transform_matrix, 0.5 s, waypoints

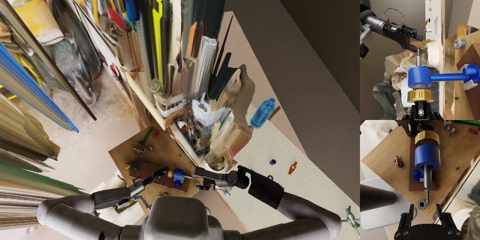R 274 -91 98, 12 52 -84, 98 -22 0, 47. L 320 91 98, 59 -81 -1, -1 0 -100, 24. Camera 37 12 1202, 47 2 -88, 5 -100 1
right matrix: 0.186 0.975 0.121 0.274 0.823 -0.222 0.523 -0.091 0.536 0.002 -0.844 0.098; gripper: 0.047
left matrix: -0.809 -0.007 0.588 0.320 -0.588 0.004 -0.809 0.091 0.003 -1.000 -0.008 0.098; gripper: 0.024

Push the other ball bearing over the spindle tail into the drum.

right matrix: 0.184 0.975 0.121 0.270 0.808 -0.220 0.546 -0.102 0.560 -0.003 -0.829 0.068; gripper: 0.046
left matrix: -0.811 -0.004 0.586 0.318 -0.586 -0.006 -0.811 0.085 0.007 -1.000 0.002 0.098; gripper: 0.000
